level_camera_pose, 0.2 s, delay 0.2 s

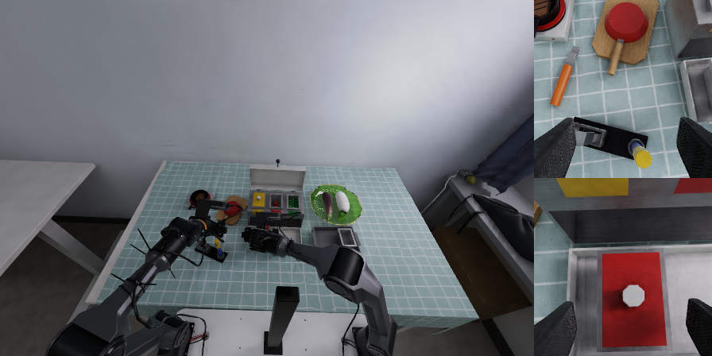R -2 779 444, 3 83 56, 100 0 -5, 77. L -180 663 408, 7 82 57, 99 1 -15, 71. Camera 865, 2 71 70, 100 -2 0
R500695361503583556600500495077 L455666352507582557599501485071

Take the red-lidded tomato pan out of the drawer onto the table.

R500699364503583556600500495078 L455666352507581558599501485070
